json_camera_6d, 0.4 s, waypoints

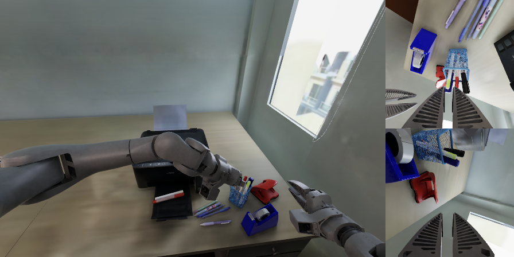R 395 229 617, 6 -14 99, -21 -97 -13, 24. L 194 217 632, 60 42 68, -63 -28 72, 18. Base. Camera 675, 0 -86 -51
{"right": {"position": [0.395, 0.229, 0.617], "rotation": [-0.976, 0.203, 0.085, -0.213, -0.969, -0.127], "gripper": 0.024}, "left": {"position": [0.194, 0.217, 0.632], "rotation": [-0.491, 0.865, -0.102, -0.634, -0.275, 0.723], "gripper": 0.018}, "base": [0.000, 0.000, 0.000]}

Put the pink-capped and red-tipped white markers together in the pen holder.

{"right": {"position": [0.394, 0.230, 0.617], "rotation": [-0.975, 0.204, 0.084, -0.213, -0.969, -0.127], "gripper": 0.024}, "left": {"position": [0.140, 0.221, 0.618], "rotation": [-0.031, 0.880, -0.475, -0.843, 0.232, 0.485], "gripper": 0.018}, "base": [0.000, 0.000, 0.000]}
